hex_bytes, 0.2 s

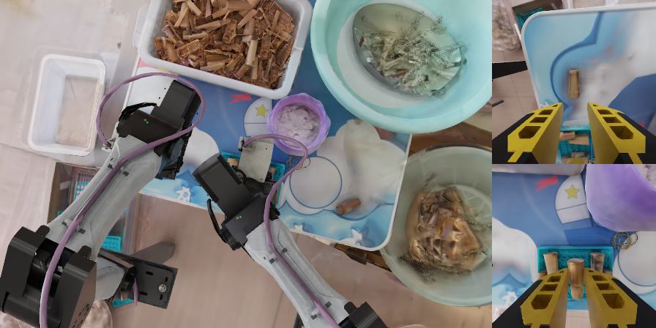R 9 915 61, 8 91 41, 98 -1 -18, 19. L -152 904 99, -10 100 2, 27 1 96, 33. Camera 963, 0 100 9, 100 0 0

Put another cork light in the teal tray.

7C47FA8827F27F47FCEB9800800800800800800A4D
